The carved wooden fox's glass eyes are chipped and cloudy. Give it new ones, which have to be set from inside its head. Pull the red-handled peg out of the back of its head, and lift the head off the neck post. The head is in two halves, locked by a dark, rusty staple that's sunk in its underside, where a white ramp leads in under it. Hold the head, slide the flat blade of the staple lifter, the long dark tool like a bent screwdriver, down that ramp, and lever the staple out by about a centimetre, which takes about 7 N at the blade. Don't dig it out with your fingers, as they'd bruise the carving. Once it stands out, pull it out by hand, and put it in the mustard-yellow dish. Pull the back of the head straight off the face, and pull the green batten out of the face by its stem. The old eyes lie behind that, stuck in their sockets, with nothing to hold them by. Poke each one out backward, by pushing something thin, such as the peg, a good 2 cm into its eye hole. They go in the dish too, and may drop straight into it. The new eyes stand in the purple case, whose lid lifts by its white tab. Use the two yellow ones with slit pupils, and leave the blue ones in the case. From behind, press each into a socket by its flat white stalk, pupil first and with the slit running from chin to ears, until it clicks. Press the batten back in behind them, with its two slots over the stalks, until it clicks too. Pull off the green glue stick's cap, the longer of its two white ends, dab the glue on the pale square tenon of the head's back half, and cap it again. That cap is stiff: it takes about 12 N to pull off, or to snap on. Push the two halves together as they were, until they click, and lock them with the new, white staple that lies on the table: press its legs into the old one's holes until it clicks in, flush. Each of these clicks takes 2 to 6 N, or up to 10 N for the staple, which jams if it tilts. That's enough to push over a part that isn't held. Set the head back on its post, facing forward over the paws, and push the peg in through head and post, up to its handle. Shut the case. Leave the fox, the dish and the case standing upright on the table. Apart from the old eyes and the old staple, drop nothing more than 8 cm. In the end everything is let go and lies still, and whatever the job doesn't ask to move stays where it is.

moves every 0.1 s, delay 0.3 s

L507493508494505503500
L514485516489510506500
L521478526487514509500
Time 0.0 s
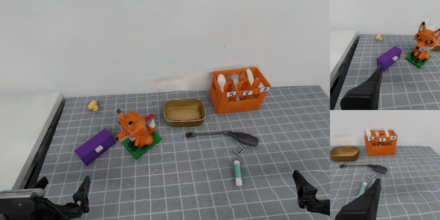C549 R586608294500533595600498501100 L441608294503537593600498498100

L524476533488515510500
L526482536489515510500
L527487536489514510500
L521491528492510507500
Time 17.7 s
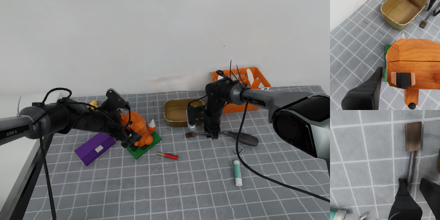C549 R540651350498600498499502600020 L471621339544581538566500425091

R501501500500500500495 L500500500500500500460
R501501500500500500495 L500500500500500500460
hold
hold
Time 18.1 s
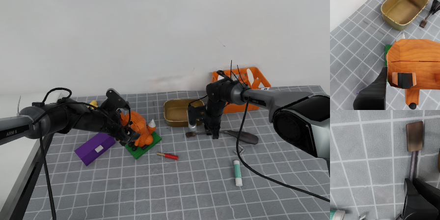C549 R540652351498600498499502600006 L471621339544581539566500425082

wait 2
R501488499 L500490499
R501475499499500501495 L500481499
R500476499 L500473499
R498479500 L501468499
R494469497504499501495 L503468496498498497490
R492457493507496501495 L506469493495496494490
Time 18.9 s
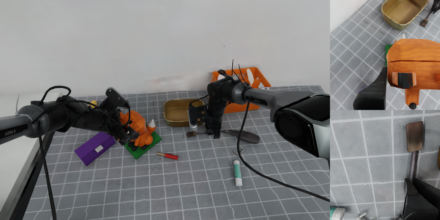C549 R541650350498600497499502600006 L471620339543582538566500425082

R491452491508495501495 L507473492493495493490
R490455487512492501495 L509478488490493491490
R492459483514490501495 L512483486487490489490
R493464482516488501495 L514486484485489488490
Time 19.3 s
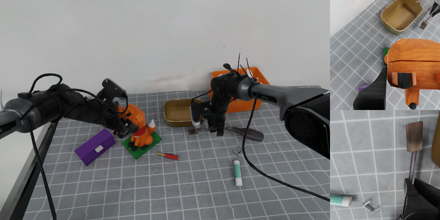C549 R542643349497600500498500600006 L472611338545582536568495426082

R493466485517488502495 L516488483484488488490
R493467488518488503495 L517488483483488487490
R493468490518489503495 L517488484483488487490
R493468493519489504495 L518487484483488487490
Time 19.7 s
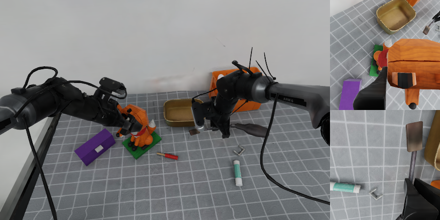C549 R541632343496599512487488598006 L475607334550582529574477437082

R493468494519489504495 L519487484483488487490
R493467496519489505495 L520486484483488487490
R492466497519489505495 L520486484483488487490
R492464497519489505495 L520485484483488487490
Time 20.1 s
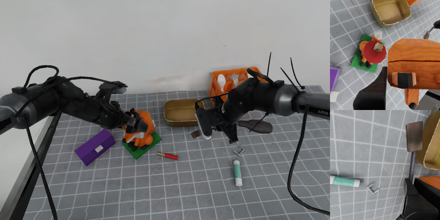C549 R542624338491595530475468591006 L480606329557580519578454457082

R491464497520489505495 L519485483482488487490
R491463496520488505495 L519485482482488487490
R491463496520488506495 L520485481481489487490
R490462494520488507495 L520485481481489487490
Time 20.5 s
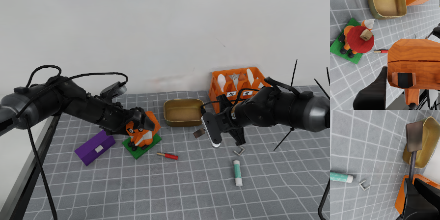C549 R542618337484588544467453582006 L485603326564576513577440477082

R490462493520488506495 L520485481481489487490
R490463491520487506495 L519484482481489487490
R490463490519487507495 L519484482481489487490
R491463489519487507495 L519484482481489487490
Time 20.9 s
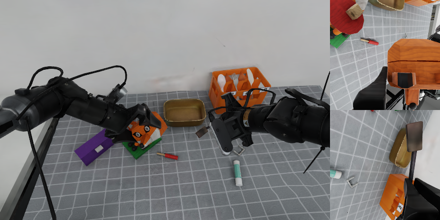C549 R541610335474578557460437566006 L490600322571570508570429501082

R492462488519487507495 L519483481481489487490
R494462489519488506495 L518483482481490487490
R495462490519488506495 L517483483481490487490
R495461490520488506495 L516484483481491488490
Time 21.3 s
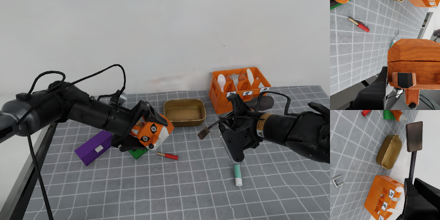C549 R540602331461564566456424548006 L495596318578562505559424526082

R496460489519488506495 L516483483481491488490
R495461488519488507495 L515483483481491487490
R494462486518489507495 L515482483481491487490
R492464485517489507495 L514482484481492487490
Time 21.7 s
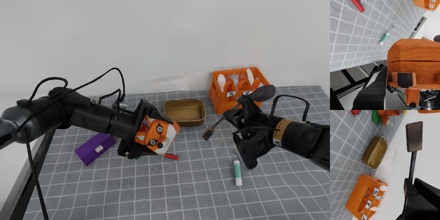C549 R540592328449547572454415524006 L500593314584553504544427552082

R491466486516489506495 L513482484482492487490
R492473490512492504495 L510485487487495490490
R489476490511493504495 L510485487487495490490
R487476490512493504495 L511483487485495489490
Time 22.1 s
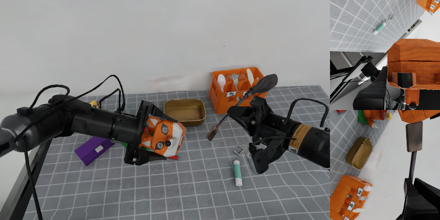C549 R539585324440534572457410507006 L503590311589545505530434569082

R486479492510494504495 L510484487486495490490
R486481494507495505495 L508485489488496491490
R486484495505497504495 L506487490491497493490
R486487496504497504495 L506488490492498493490
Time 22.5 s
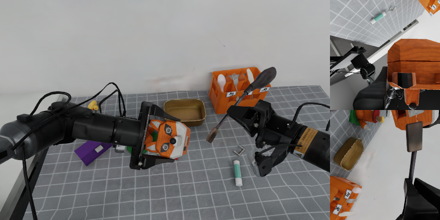C549 R537582322434526571458410494006 L505588309592539506519443580082

R487489497504497504495 L506488490492498493490
R490491498503498503495 L504490492495499494490
R492491499502499503495 L503491494497500496490
R494490499501499503495 L502492494499501497490
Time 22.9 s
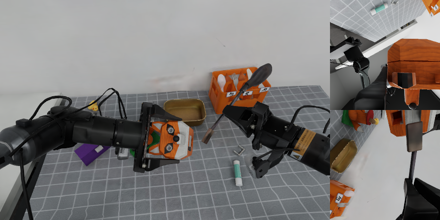C549 R534579320432522570460409489006 L507586308594534507511451587082

R495491500501499503495 L502492494499501497490
R495491500 L502492494500501497490
R495491500 L502493494500501497490
R496492500 L502494495
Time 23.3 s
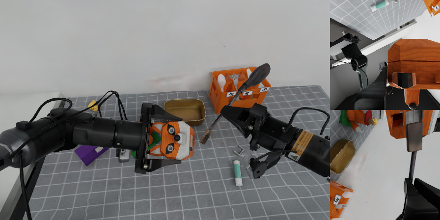C549 R533579320431521570460409487006 L507585307594533507509454588082

R497492501 L501496496
R498493501 L501498497
R498495501
R499497500
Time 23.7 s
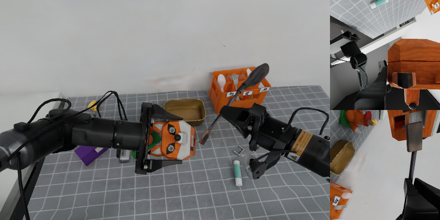C549 R532579320431520569461409487006 L508584306595531507508454588082

hold
hold
hold
R498501501
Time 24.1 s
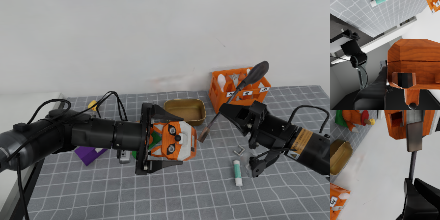C549 R531577320430519569462409486006 L508583306595530507508454588082

R495502501
R495502501
R494502502500501500495
R493502502
